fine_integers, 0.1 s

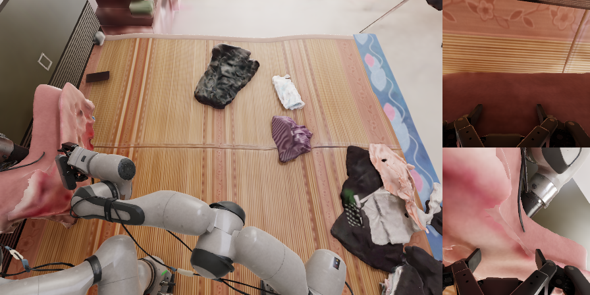R 381 625 310, 19 90 -39, 72 14 68, 89. L 397 752 195, 7 -34 -94, 99 15 2, 89. Camera 75 5 1134, 44 1 -90, 6 -100 2
38118,62453,31004,-10934,-21353,-15366,8892,39730,75178,19522,18639,21515,-3091,8902

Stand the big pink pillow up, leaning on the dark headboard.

38137,62380,30644,-10991,-21324,-15281,8868,39742,75111,19522,18651,21521,-3102,8897
